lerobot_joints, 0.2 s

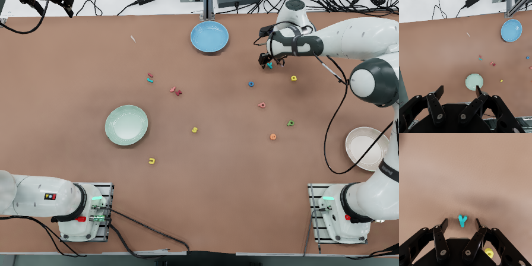R joints 12 46 7 -89 -7 134 5, 656 -306 13, -2 1 -100, 30 -95 -2, 76. L joints -2 -2 -2 -92 0 87 0, 534 476 472, -2 1 -100, -10 -99 -1, 89. Camera -50 22 1040, 32 3 -95, 0 -100 -3
{"right_j1.pos": 12.5, "right_j2.pos": 45.7, "right_j3.pos": 7.2, "right_j4.pos": -89.1, "right_j5.pos": -6.7, "right_j6.pos": 134.2, "right_j7.pos": 4.6, "right_grip.pos": 86, "left_j1.pos": -2.4, "left_j2.pos": -1.5, "left_j3.pos": -1.9, "left_j4.pos": -91.7, "left_j5.pos": 0.1, "left_j6.pos": 87.4, "left_j7.pos": 0.1, "left_grip.pos": 100}

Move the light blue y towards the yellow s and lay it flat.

{"right_j1.pos": 13.0, "right_j2.pos": 46.1, "right_j3.pos": 6.6, "right_j4.pos": -88.3, "right_j5.pos": -7.3, "right_j6.pos": 134.6, "right_j7.pos": 5.5, "right_grip.pos": 86, "left_j1.pos": -2.4, "left_j2.pos": -1.5, "left_j3.pos": -1.9, "left_j4.pos": -91.7, "left_j5.pos": 0.1, "left_j6.pos": 87.4, "left_j7.pos": 0.1, "left_grip.pos": 100}
